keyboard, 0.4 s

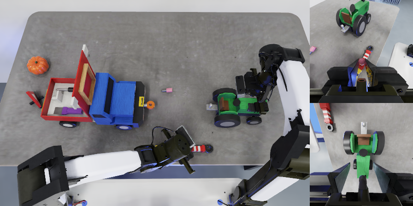R 337 705 322, -2 100 -4, 5 4 100, 68. L 122 761 173, 60 72 35, 51 0 -86, 18. Camera 835, 1 91 41, 100 -1 0

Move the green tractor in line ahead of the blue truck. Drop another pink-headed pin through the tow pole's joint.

R> x1 L> x18
